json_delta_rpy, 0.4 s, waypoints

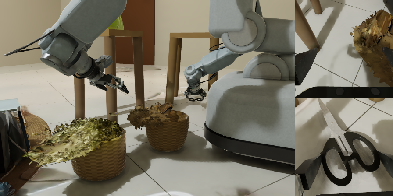R 242 -455 33, 12 -74 -67, -99 -16 1, 91. L 341 311 216, -11 -81 -58, -99 13 2, 101. Camera -152 1068 401, 43 -88 -23, -90 -44 0

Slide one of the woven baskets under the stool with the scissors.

{"right": {"position": {"x": 4.3, "y": -3.6, "z": 3.2}, "rotation": {"roll": -0.6, "pitch": -0.4, "yaw": 0.2}, "grip": 0.49}, "left": {"position": {"x": -142.1, "y": 26.2, "z": -96.1}, "rotation": {"roll": 6.8, "pitch": -0.1, "yaw": 8.4}, "grip": 1.00}}
